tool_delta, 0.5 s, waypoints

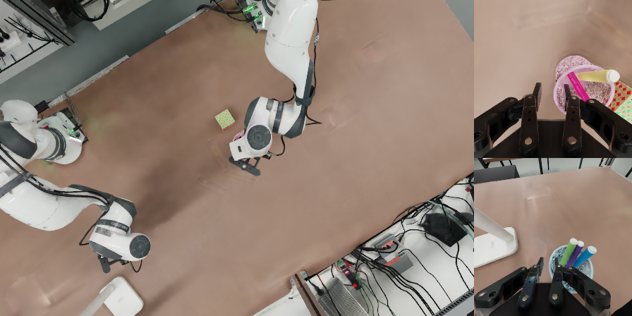R -478 1294 -291, -52 84 -18, -34 0 94, 26. L 64 1277 90, 1 100 -1, -89 1 45, 32. Camera 1382, 0 100 4, 100 0 0

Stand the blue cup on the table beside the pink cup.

R496503497498498503499 L439468367498499501501
